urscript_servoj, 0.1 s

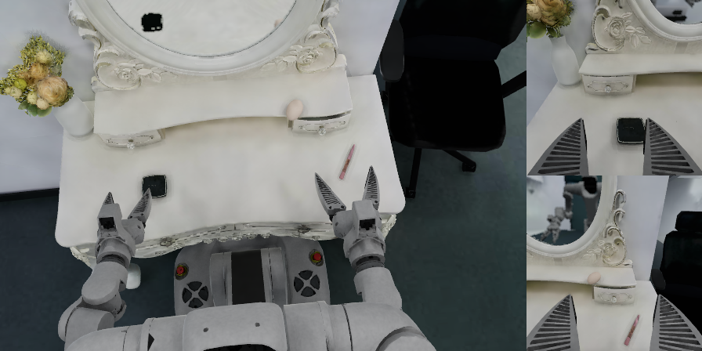R joints -144 3 9 -167 4 -23 6, 360 -258 231, 94 0 -34, 1 -100 3, 119. L joints 123 19 -16 -158 -34 48 18, 398 278 126, 83 1 -55, 1 -100 -1, 89. Camera -18 -42 1237, 37 -2 -93, -10 -100 -1
servoj([-2.5053, 0.0529, 0.1553, -2.9198, 0.0640, -0.4066, 0.1125]) # right
rq_move(2) # right
servoj([2.1460, 0.3233, -0.2761, -2.7645, -0.5993, 0.8417, 0.3165]) # left
rq_move(67) # left

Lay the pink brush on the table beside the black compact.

servoj([2.1462, 0.3222, -0.2776, -2.7665, -0.6071, 0.8471, 0.3111]) # left
rq_move(63) # left
